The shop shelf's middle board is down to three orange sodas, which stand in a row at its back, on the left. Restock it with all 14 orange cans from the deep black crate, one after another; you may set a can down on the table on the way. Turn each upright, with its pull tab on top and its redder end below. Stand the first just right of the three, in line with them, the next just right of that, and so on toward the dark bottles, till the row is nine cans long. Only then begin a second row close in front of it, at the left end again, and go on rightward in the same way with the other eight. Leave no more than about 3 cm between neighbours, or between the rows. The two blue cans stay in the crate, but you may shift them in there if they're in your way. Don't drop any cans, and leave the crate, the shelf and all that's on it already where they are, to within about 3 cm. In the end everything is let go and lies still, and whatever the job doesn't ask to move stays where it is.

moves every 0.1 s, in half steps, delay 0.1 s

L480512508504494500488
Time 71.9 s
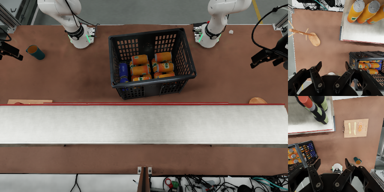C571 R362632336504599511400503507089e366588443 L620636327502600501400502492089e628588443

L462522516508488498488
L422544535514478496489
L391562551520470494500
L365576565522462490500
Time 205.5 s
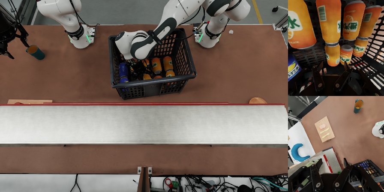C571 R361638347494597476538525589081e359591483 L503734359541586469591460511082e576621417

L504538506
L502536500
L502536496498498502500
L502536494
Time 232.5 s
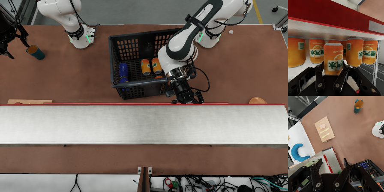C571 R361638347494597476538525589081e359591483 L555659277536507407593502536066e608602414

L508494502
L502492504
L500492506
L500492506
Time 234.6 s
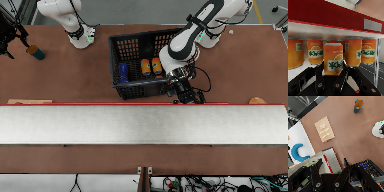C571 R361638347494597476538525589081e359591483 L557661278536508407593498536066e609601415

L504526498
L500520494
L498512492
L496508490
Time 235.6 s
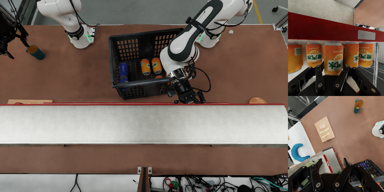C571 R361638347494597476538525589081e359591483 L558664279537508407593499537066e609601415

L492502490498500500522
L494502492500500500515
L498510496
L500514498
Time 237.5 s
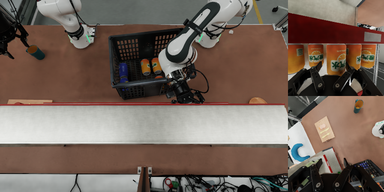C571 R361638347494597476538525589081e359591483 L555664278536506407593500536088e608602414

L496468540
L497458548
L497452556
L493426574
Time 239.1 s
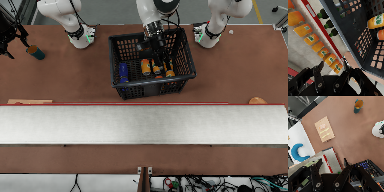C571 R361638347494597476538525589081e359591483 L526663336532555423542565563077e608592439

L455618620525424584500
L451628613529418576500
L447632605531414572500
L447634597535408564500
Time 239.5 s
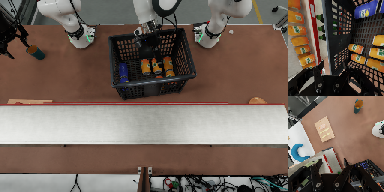C571 R361638347494597476538525589081e359591483 L519679355528577443486562577077e606592438

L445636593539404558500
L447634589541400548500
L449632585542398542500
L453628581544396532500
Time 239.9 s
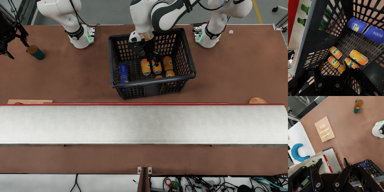C571 R361638347494597476538525589081e359591483 L511699369521594472435535567077e602596430

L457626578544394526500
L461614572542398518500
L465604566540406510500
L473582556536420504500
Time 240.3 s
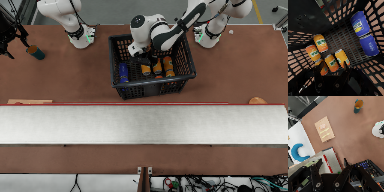C571 R361638347494597476538525589081e359591483 L504717381514599503406512531077e598602421

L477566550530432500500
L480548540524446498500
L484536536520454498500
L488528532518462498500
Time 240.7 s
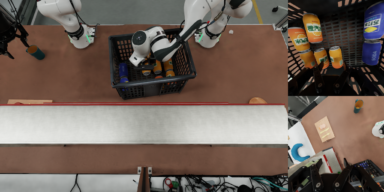C571 R361638347494597476538525589081e359591483 L501728387508598520400508501077e595608414

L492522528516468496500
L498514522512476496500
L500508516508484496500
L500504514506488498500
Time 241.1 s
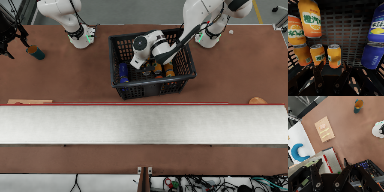C571 R361638347494597476538525589081e359591483 L499731389505596526401508490077e594610412

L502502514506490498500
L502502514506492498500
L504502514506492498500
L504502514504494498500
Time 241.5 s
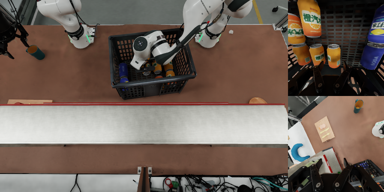C571 R361638347494597476538525589081e359591483 L499731389505596527401508487077e594610412

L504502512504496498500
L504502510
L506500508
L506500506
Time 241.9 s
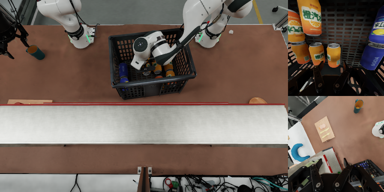C571 R361638347494597476538525589081e359591483 L499732390504596528402509485077e594611411

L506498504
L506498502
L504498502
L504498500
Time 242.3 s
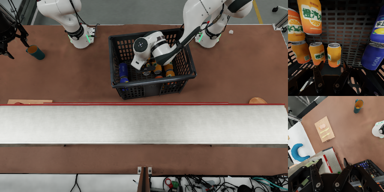C571 R361638347494597476538525589081e359591483 L499732391505596529402509485077e594611411

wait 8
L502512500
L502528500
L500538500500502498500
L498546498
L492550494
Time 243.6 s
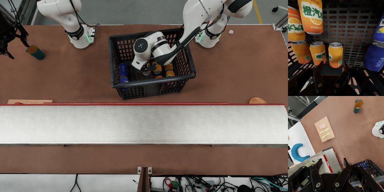C571 R361638347494597476538525589081e359591483 L501733392506595530402511486077e594611411

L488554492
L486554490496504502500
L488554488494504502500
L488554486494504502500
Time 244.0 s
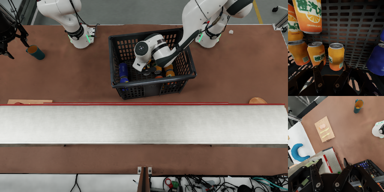C571 R361638347494597476538525589081e359591483 L502738393506595532402512485077e593613409

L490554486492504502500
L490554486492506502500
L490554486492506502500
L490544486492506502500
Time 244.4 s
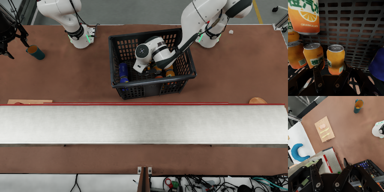C571 R361638347494597476538525589081e359591483 L502742393506595532402511485077e592614408

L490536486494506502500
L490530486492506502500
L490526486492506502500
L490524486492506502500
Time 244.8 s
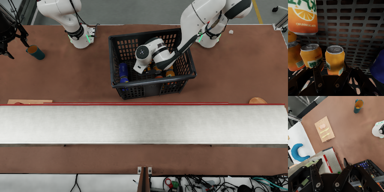C571 R361638347494597476538525589081e359591483 L502744393506595532402511485077e592616407

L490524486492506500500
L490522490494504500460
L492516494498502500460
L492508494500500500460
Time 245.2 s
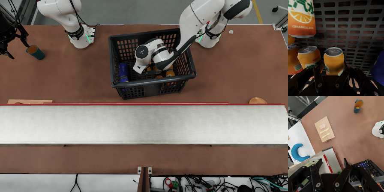C571 R361638347494597476538525589081e359591483 L501747392506595529401510487071e591616407

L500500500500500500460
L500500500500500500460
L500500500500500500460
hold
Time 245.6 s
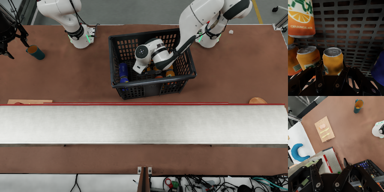C571 R361638347494597476538525589081e359591483 L501747392506596529401510487066e591616407

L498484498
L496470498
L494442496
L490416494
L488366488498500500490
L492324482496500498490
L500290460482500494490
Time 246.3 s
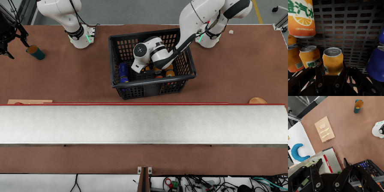C571 R361638347494597476538525589081e359591483 L499741390506596528401509488066e591614409

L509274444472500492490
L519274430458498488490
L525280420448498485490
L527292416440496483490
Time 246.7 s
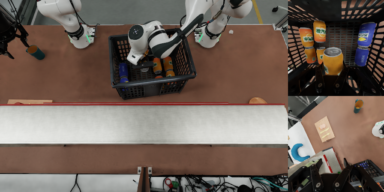C571 R361638347494597476538525589081e359591483 L498712380509599513401510488066e595606417

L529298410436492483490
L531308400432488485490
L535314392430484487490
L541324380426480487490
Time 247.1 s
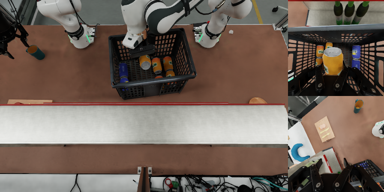C571 R361638347494597476538525589081e359591483 L500685364516596478402512482066e597600426

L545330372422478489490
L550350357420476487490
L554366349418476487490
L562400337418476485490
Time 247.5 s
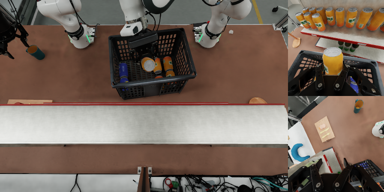C571 R361638347494597476538525589081e359591483 L505663342525578442405508470066e597599429

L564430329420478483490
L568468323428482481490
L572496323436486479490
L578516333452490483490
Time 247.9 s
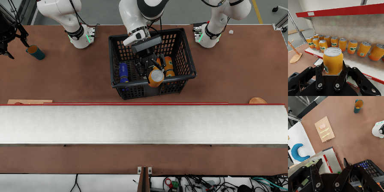C571 R361638347494597476538525589081e359591483 L514654316537545418408502460066e594602426

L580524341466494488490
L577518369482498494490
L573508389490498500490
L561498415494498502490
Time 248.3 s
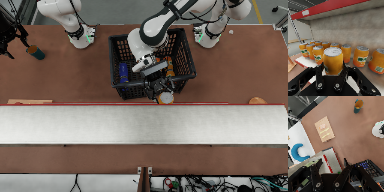C571 R361638347494597476538525589081e359591483 L525663293541528413409503458066e591608417

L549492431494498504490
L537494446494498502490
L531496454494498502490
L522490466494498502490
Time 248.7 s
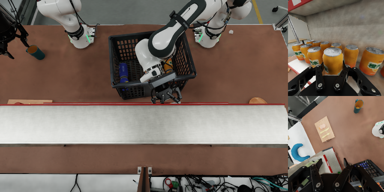C571 R361638347494597476538525589081e359591483 L533667282541528413409503458066e593609414

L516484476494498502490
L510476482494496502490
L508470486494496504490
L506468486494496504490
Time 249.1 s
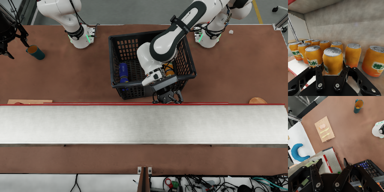C571 R361638347494597476538525589081e359591483 L534669281541528413409503458066e593610412

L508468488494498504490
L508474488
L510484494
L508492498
